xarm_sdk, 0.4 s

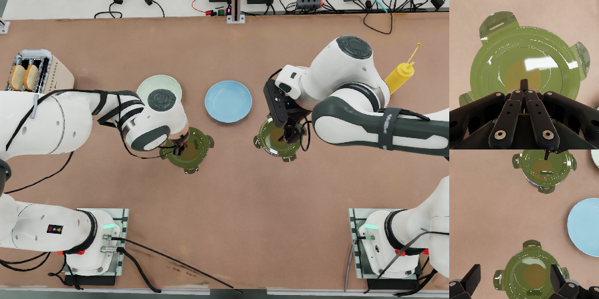R 296 -117 271, -7 29 -95, 97 23 0, 88. L 303 198 95, 1 1 -100, 98 -19 1, 0. Camera -31 20 1041, 32 3 -95, 0 -100 -3
right.set_servo_cartesian([295.6, -117.3, 271.2, 180.0, -17.6, 103.4])
right.set_gripper_position(846)
left.set_servo_cartesian([302.8, 197.7, 95.1, 179.6, -0.4, 79.2])
left.set_gripper_position(3)

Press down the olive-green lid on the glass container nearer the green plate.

right.set_servo_cartesian([295.4, -115.3, 270.2, 180.1, -17.6, 103.4])
right.set_gripper_position(850)
left.set_servo_cartesian([306.2, 191.4, 90.0, 179.8, 0.4, 79.0])
left.set_gripper_position(4)
